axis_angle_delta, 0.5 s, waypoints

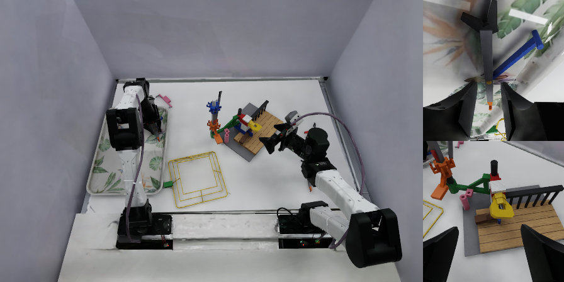R 307 -173 190, 75 64 -16, 65 -76 1, 82. L 434 312 19, 0 -11 -99, 29 -95 11, 31. Camera -173 54 959, 50 0 -87, -1 -100 0

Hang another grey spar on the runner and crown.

right position: 0.0 0.0 0.0; rotation: 0.87 -0.01 0.49 0.2; gripper: 8.3
left gripper: 0.0
